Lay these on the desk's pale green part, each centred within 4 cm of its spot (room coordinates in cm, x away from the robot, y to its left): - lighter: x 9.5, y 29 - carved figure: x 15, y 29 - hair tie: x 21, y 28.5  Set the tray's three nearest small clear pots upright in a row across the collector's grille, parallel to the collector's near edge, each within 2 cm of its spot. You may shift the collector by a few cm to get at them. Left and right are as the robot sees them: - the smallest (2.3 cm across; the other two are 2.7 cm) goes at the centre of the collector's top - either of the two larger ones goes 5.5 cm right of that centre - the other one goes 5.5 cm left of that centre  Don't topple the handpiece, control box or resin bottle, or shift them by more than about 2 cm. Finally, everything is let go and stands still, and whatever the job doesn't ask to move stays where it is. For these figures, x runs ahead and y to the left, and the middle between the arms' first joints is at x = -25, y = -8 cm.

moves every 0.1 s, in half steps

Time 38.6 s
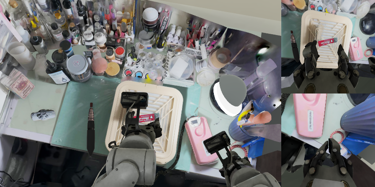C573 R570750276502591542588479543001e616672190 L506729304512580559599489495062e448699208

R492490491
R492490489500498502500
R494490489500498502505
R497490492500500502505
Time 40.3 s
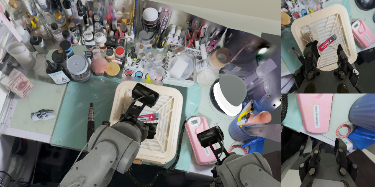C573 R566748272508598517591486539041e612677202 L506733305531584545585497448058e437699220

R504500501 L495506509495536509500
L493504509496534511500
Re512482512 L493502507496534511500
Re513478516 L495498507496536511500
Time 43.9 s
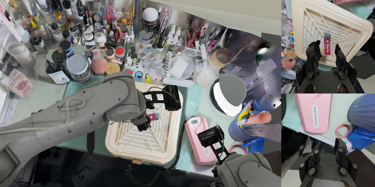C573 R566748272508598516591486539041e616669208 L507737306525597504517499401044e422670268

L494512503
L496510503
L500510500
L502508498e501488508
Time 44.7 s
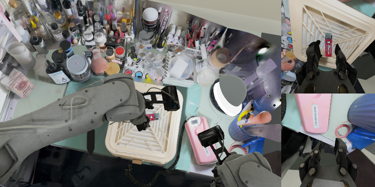C573 R566748272508598516591486539041e616669208 L507740307525597504517500401044e421667270

L500512498
L500500500
L500500500500500500500
hold
hold
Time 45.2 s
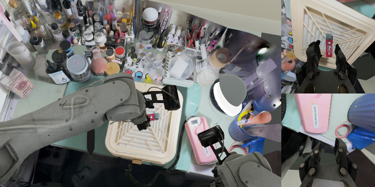C573 R566748272508598516591486539041e616669208 L507740308526597505517500401044e421667270

L500500498500500500462
L500500498500500500462
L500500498500500500475
L500500498500500500488
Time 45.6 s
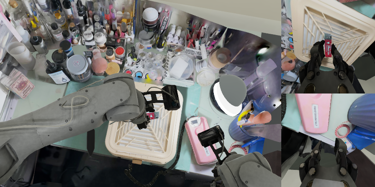C573 R566748272508598516591486539041e616669208 L507740308526597505517500402019e421667270

L498482498500500500488
L495464497500500500488
L488446500502500498490
L482440499501502496490e461468509
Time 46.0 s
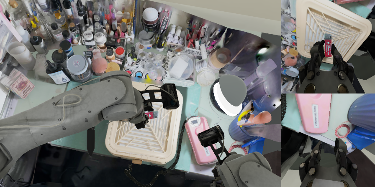C573 R566748272508598516591486539041e616669208 L505732307527596504517500401019e418665270

L486462500e473474507
L494486503
hold
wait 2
R502506502498500502500
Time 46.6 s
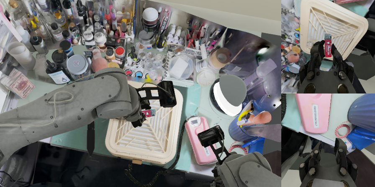C573 R566748272508598516591486539041e616669208 L504729307527596505517500401019e416662271

R505510505
R505508507498500502500
R505506505
R505506507e504490511
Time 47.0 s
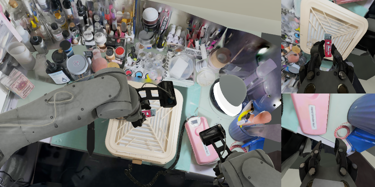C573 R567750273506599515591488540041e616669208 L504729307527596505517500401019e416662271

R505506507498500500500e502488514
R512506508
R510506510
R507506507498500500500
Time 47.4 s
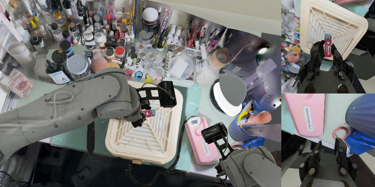C573 R569751274507599514591488540041e617668210 L504729307527596505517500401019e416662271

R505506507
R504506510498500500500
R504506510e499494516
R504506510498500500500e501490516
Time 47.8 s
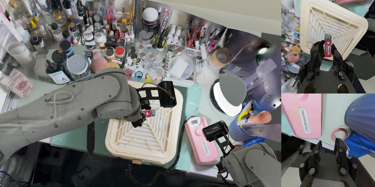C573 R570753276506599512591489540041e616668211 L504729307527596505517500401019e416662271

R510506508
R508504509
R505506507498500500500
R503508508
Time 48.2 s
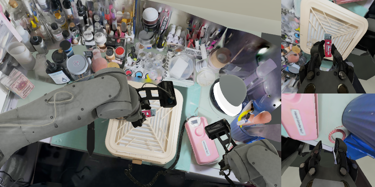C573 R573754277507599511591489540041e616667212 L504729307527596505517500401019e416662271

R503508508498500500500
R501508506
R501510506
R499510504e498494513
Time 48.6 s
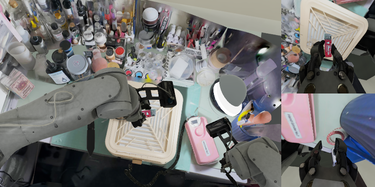C573 R574756278506599511591490540041e616667213 L504729307527596505517500401019e416662271

R498512500e498494514
R500512502
R500512500
R496510501
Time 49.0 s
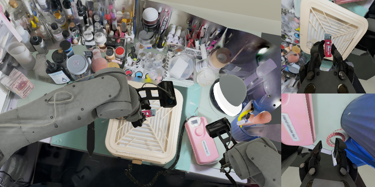C573 R574758278507599511591490539041e616667214 L504729307527596505517500401019e416662271

R496508499
R496508499
R500500500
R500500500
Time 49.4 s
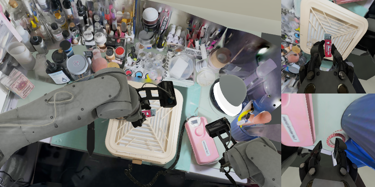C573 R574758279506599511591490540041e616667214 L504729307527596505517500401019e416662271

hold
hold
R500500500500500500464
R500500498500500500464
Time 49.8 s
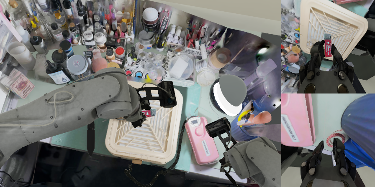C573 R574758279507599511591490540021e616667214 L504729307527596505517500401019e416662271

R498500498500500500476
R498500498500500500492
R495486495500500500493
R491472493502500500493
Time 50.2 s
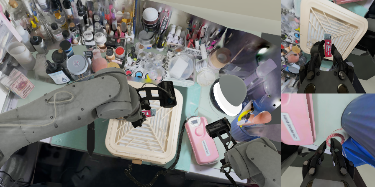C573 R574757278507599511591489539012e616666214 L504729307527596505517500401019e416662271

R479464485506498501494
R470462479508498501490
R465462472506498501490
R464464470507498503490
